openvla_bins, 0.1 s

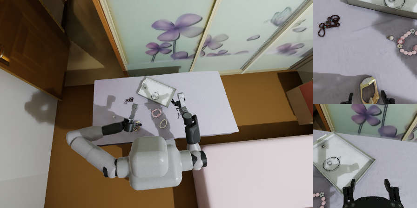R 175 -40 1229, -16 -55 82, 97 -23 4, 70. L -173 163 1238, 4 11 99, 98 18 -6, 69. Camera 1285, -1 -32 -95

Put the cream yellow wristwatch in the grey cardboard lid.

128 128 128 128 128 128 255 128 129 128 128 128 128 255
